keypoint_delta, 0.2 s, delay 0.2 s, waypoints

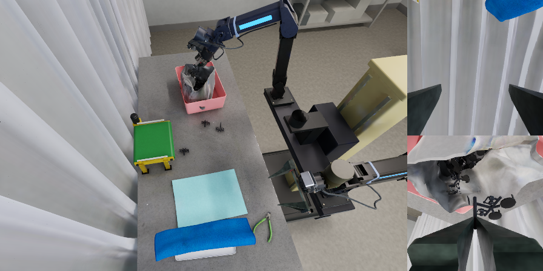R -21 683 857, -39 87 29, -58 1 -81, 4. L 234 644 202, -98 10 -17, 18 9 -98, 86. Camera 934, 0 84 54, 100 0 0

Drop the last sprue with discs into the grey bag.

R520508532479495486488494491 L500500500
